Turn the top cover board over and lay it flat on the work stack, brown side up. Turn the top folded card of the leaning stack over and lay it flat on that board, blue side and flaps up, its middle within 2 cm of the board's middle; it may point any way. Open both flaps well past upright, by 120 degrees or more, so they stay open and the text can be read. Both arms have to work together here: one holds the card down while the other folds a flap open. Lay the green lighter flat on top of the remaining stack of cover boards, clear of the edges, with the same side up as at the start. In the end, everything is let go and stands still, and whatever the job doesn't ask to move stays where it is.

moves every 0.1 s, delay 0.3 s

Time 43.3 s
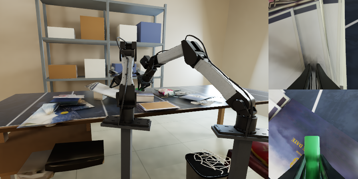C510 R507546514463578550580500560023 L452544527423563504514511598010

L500505495506495496500
L500505495506495496506
L500505495506495496500
L500505495506495496505
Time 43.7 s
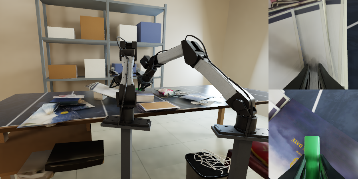C510 R507546514463578550580500560023 L452544526422563503511508599018

L500505495506495496500
L500505495506495496505
L501505495505496496500
L501505496504497496505
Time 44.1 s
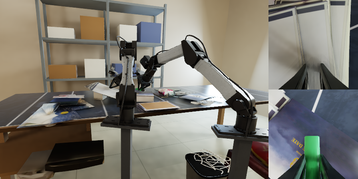C510 R507546514463578550580500560023 L452544525422563503507504600023

L500504497503498496500
L500503497503499497500
L500504498503499497500
L500504498502499497500
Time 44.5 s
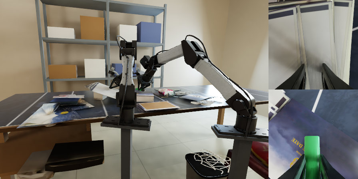C510 R507546514463578550580500560023 L452545525422563503505502600028

L500503499502499497500
L500503498502499497500
L500503498502499497500
L500503498502499497500
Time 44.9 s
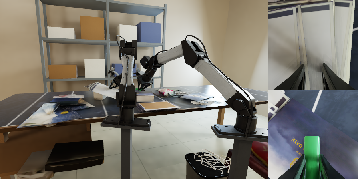C510 R507546514463578550580500560023 L452545525422563503505500600029

L500504498501499497500
L500504497503498496500
L500505495504497496500
L501506494505496496508
L501506493504496496508
L501506493504497496510
L501506493503497496506
L501506493503498496509
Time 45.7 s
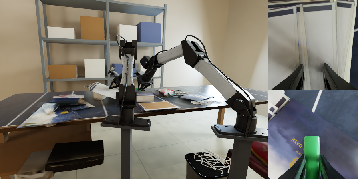C510 R507546514463578550580500560023 L452545524422563503503498600034

L501506494503498497506
L500506495503498497507
L500506497502499497500
L500505498501499497500
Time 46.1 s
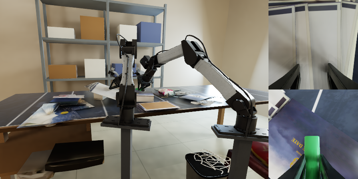C510 R507546514463578550580500560023 L453545522422563503500495600047

L500505498501499497500
L500505498501499496500
L500505498501500496500
L500501499502500497500
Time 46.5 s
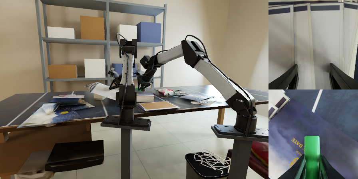C510 R507546514463578550580500560023 L453545522422563503499495600050

L500497499503500497500
L500486499506500497500
L500476500508500497500
L497468499506506495487
L494460497504512495487
L489450494501518496480
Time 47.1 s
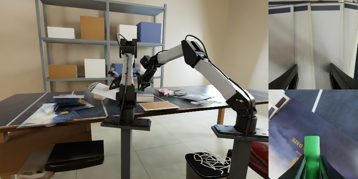C510 R507546514463578550580500560023 L453545522423563503499494600050

L485441496501522497487
L482445495501525498490
L481455491501527498500
L480465487499528498495
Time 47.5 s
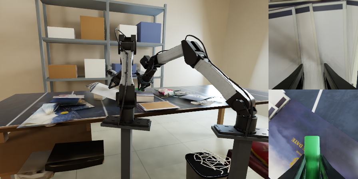C510 R507546514463578550580500560023 L451540518429570509511498599026

L480468489500529498500
L481466492501530498500
L482465492502530499500
L482464492502531499495
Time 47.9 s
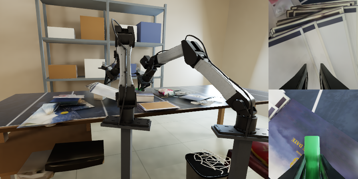C510 R507546514463578550580500560023 L444536511439577519534503594020

L483465491502531500495
L483465490502531500494
L484466489502531500500
L485467487502531500500
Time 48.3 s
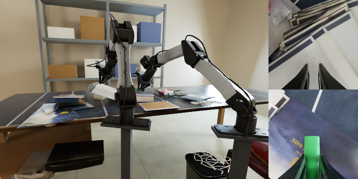C510 R507546514463578550580500560023 L438533506450582528554505584016

L486468485501531500500
L487467484500532500500
L486464485501532500500
L486461487502532501495
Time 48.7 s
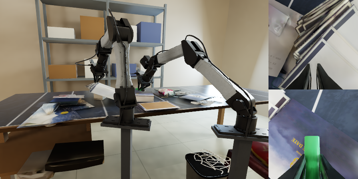C510 R507546514463578550580500560023 L431532500464586535574503567012

L487466486501531501495
L494476491500525501500
L497483491499523500500
L498484492499521500500
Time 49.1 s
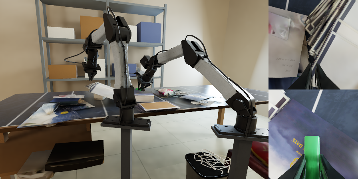C510 R507546514463578550580500560023 L424525493479589540590501544005

L494480492501519501500
L493479492502515502500
L496479494503513502495
L498480496503512502495
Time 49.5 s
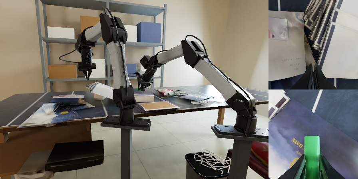C510 R507546514463578550580500560023 L422525490490592539596499528005

L497481496503512503500
L495481496503511503500
L494481495502511503500
L495481497503508503500
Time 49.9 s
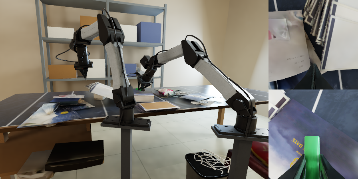C510 R507546514463578550580500560023 L420524487496593538598497517000

L498483499504506503500
L501484500504504503500
L500483502505503503500
L499483503505502504500
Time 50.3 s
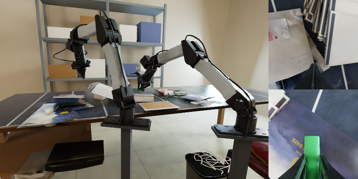C510 R507546514463578550580500560023 L419523486500593536599497510000

L498483503505502504500
L498484503505501504500
L498486502504500504500
L499488501503500503500
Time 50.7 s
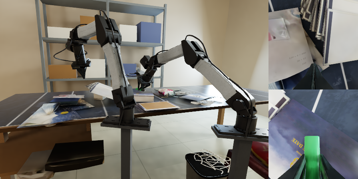C510 R507546514463578550580500560023 L419523485501593536600496507000

L499489501503500503500
L499491501502500502500
L499495501
L499498501
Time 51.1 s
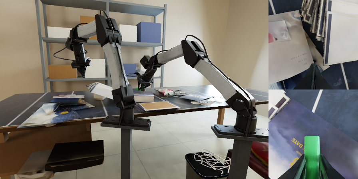C510 R507546514463578550580500560023 L419521486500592538600497506000

hold
hold
R500505500 L496501491500497500500
R500510500 L492502482500494500500
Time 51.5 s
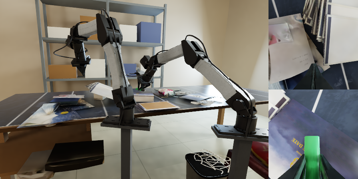C510 R507546514463578550580500560023 L419519486499592540600499506000

R500512501 L486502469500490500500
R498510502 L485504461500488500500
R497506504 L487505463500489499500
R497505504502500501505 L487506464500489499500
R497504504 L486507464500489499500
R497503504 L488508466499489498500
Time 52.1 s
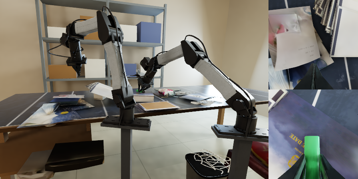C510 R507550513464579549580500560023 L413518474492591540598500519000

R498503504502500501515 L487507464499489498500
R498503504501500501514 L487506464500489498500
R498504504501500501510 L489507465500489498500
R498501503501500501505 L489507464500489498500
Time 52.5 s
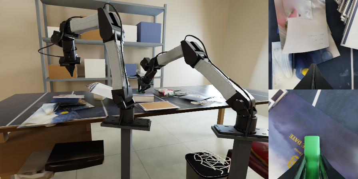C510 R507550513463579549580500560025 L408518464487591540595500530000

R498499502501500500505 L488507464500489499500
R499499501 L489507467500490499500
R503488496503498499500 L490507470500491498500
R507476491505496497500 L492507474500493498500
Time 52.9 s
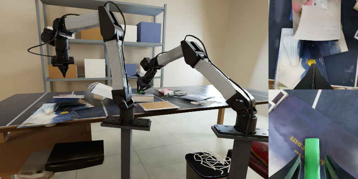C510 R507549514463578550580500560040 L403518451482591538590500543000

R498470482511493495500 L496507484500496498500
R485463477517491494500 L500507493
R469471475519489493500 L502507500
R460483476519489493500 L503507502
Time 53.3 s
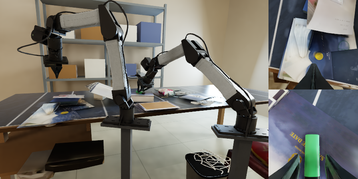C510 R508548512463578550579498561041 L398518441477591536585500553000

R466493483517491493500 L503507502
R471498485516493492500 L503507502
R472494487517494492500 L503507501
R474491490517495494500 L503506501
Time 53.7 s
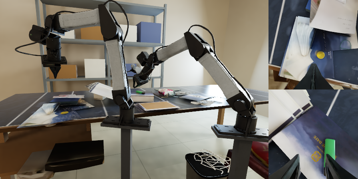C510 R498540502459571557570484569041 L398518440477590536584500554000

R471494487517494493505 L502505501
R468497484517493492506 L501503501
R471498486515494493500 L500502500
R470507484516494492500
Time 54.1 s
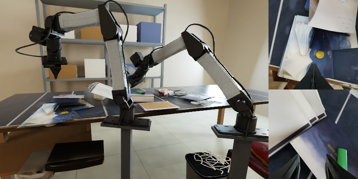C510 R487538495458564564562468572043 L399519440478591536584499554000

R471517483517494491500
R477523487514495491500
R478534484514495490507
R478538484515494489507
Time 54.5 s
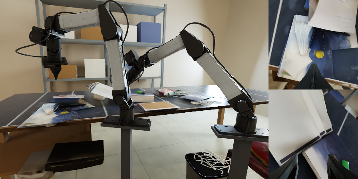C510 R478534489454556569554456571047 L399519440478591536584499554000

R482535487514495491500
R478534484515494491500
R478532483515494491500
R480529485514495492500
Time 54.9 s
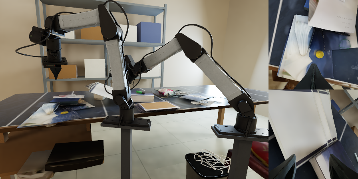C510 R470538482452549573545442568053 L399519440478591536584499554000

R480529489513495492506
R482528495512496493506
R484525499511497494500
R485520501510497495500
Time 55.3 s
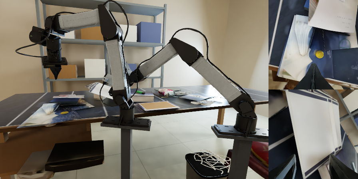C510 R463544475448542575535431563054 L399519440478591536584499554000

R488512501508498497500
R488508502507499498500
R488508504506499498500
R488512505505499498500
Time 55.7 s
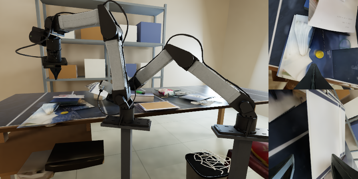C510 R459550474447538575528424558059 L399519440479591536584499554000

R490516504504499497500
R490519503504499496500
R492519503503499497500
R494517502503500498500
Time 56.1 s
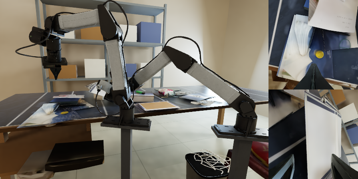C510 R455548475445534576526420554059 L399519440479591536584499554000

R496516501
R497514500
R497514500
R497514500
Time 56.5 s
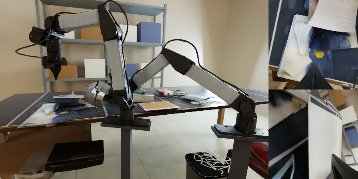C510 R454549475444533576524418553059 L399519440479591536584499554000

R497515500
R498514500
R500510499
R500503500
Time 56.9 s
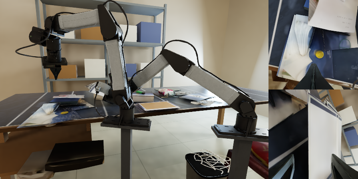C510 R453550476444532577525418552059 L399519440479591536584499554000

R500497501
R500496501
R500497501
R500498500
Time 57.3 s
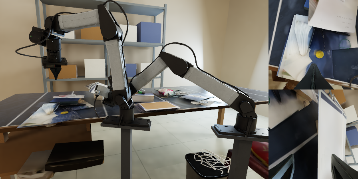C510 R453554475445533577523418552059 L399519440479591536584499554000

R500498500
R500498500
R500498500
R500498500
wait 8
R496499509
R492499517
R489501522
R492514523498499496500
R500528518496499492490
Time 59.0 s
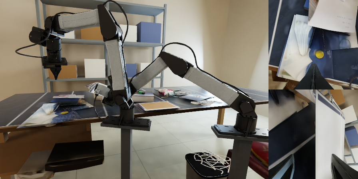C510 R452551476445531577525418551059 L399519440479591536584499554000

R503534512495499491490
R504531504496499491481
R503525501497499493486
R504518500497499494484
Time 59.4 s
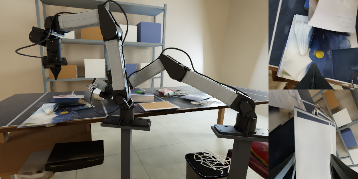C510 R448546483444527578529418549049 L399519440479591536584499554000

R505514500497499495491
R507506498498500496487
R510497497500500496491
R513484498502501496485
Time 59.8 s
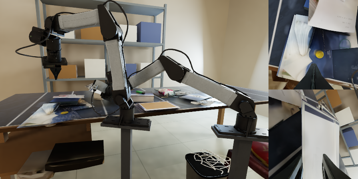C510 R448548483444529578527418550030 L399519440479591536584499554000

R514464500504501499490
R514446507507502502485
R515438512508503503490
R512444512512503502495
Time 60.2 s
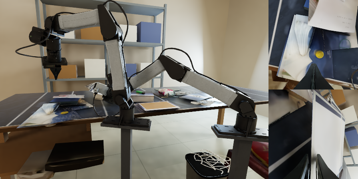C510 R450551482446533577522417551012 L399519440479591536584499554000

R509456510515502500500
R506462506520502499500
R503462504523501498500
R516462498519504501497
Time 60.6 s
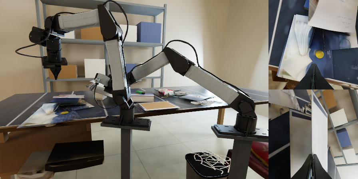C510 R452535483446525580525414544003 L399519440479591536584499554000

R530464493513507505497
R529473492508507505497
R532467489504508509497
R535465487501508512497
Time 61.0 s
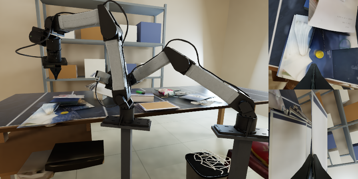C510 R454529484447512584523407528003 L399519440479591536584499554000

R543470483498509512497
R545472484496510513497
R546475484495511514497
R546480484495511514497
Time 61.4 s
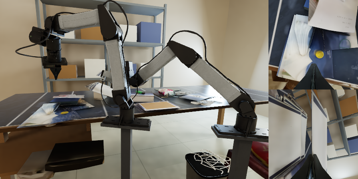C510 R465526481453509588527407524003 L399519440479591536584499554000

R546483484494511513497
R546486484494511513497
R547486484494512513497
R548488483493512512497
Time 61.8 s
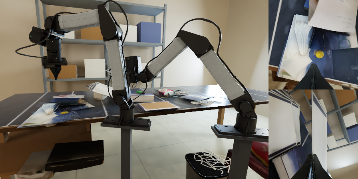C510 R479521476462510592537411525003 L399519440479591536584499554000

R548491483493512511497
R538496487494509508497
R524501492490508523497
R512505496487508539497
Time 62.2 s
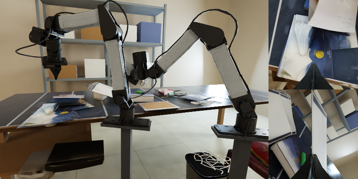C510 R492516471470511595549417525003 L399519440479591536584499554000

R507508497483508556497 L509500507499501500500
R506507497481509568497 L518501513498502500500
R506506497482509567497 L530501521497504499500
R506506497483508563497 L537499523496503500500
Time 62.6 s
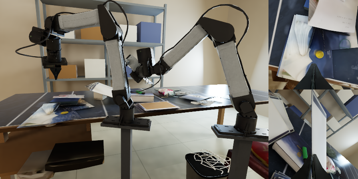C510 R498514469475512596575440527003 L399519440479591536585499553000

R506506497484508557497 L539495522496502501500
R505505497488506541497 L527495512496500502500
R505504497489505540497 L526498510496499501500
R505504497488506542497 L529501512495499500500
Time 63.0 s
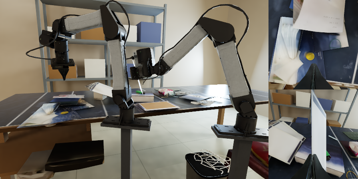C510 R499514469475512596596493526003 L407521448484592536588497547000

R505504497487506547497 L536502516494500500500
R505504497490505536497 L529499512496500501500
R505504498490505535497 L527498510496499501500
R505504497490505536497 L529500510495498500500
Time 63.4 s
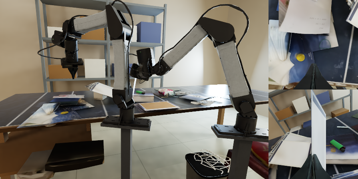C510 R499514469476512596591537519003 L416520455486593534590498543000

R505504497489505539497 L536501514494499500500
R505504497491504530497 L530501510495499500500
R513508495493505520497 L528500507495498500500
R521513492495506513497 L528500508495498501500
